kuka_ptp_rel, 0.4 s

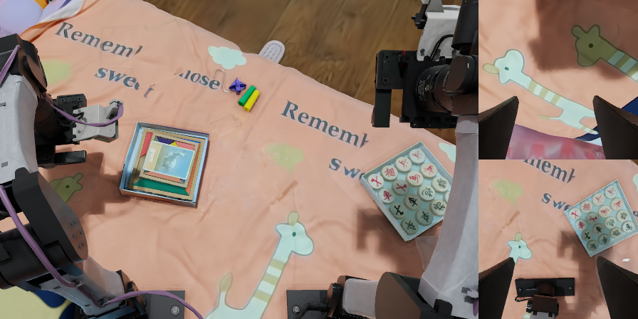R joints -11 86 112 -88 -4 -9, 275 -252 326, 46 -2 -89, -2 -100 1, 87. L joints 21 102 85 -73 0 104, 300 355 139, -1 -1 -100, -99 -11 1, 79. Camera 5 10 879, 34 -2 -94, -1 -100 2

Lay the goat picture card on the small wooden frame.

END
